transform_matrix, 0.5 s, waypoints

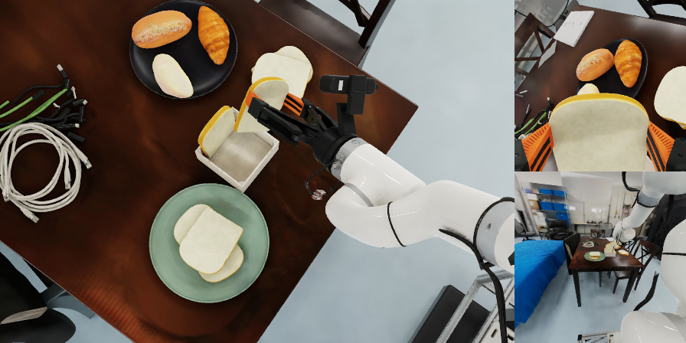R 822 -145 179, 88 -18 -43, -45 -61 -65, 97. Camera 558 249 1429, 15 -20 -97, -81 -58 0
matrix: 0.145 -0.445 0.884 0.822 -0.770 -0.612 -0.182 -0.145 0.622 -0.654 -0.431 0.179; gripper: 0.097

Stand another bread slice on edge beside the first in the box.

matrix: 0.207 -0.215 0.954 0.845 -0.391 -0.913 -0.121 -0.082 0.897 -0.348 -0.273 0.185; gripper: 0.095
